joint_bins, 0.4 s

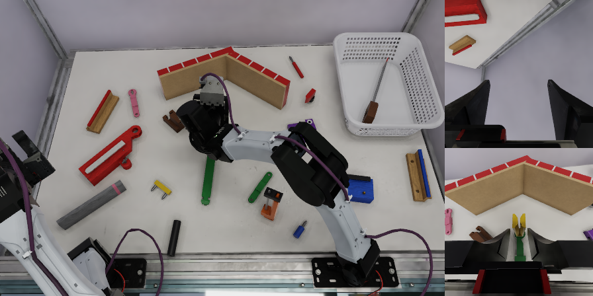R joints 51 125 84 8 52 28, 435 36 80, 94 -10 -33, -11 -99 -1, 42. L joints 41 43 64 -62 0 1, 147 434 250, 58 49 -65, -65 76 0, 89. Camera -177 -14 929, 50 3 -87, 0 -100 -3

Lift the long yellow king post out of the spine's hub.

128 128 127 129 129 127 116 128 128 128 128 128 128 255
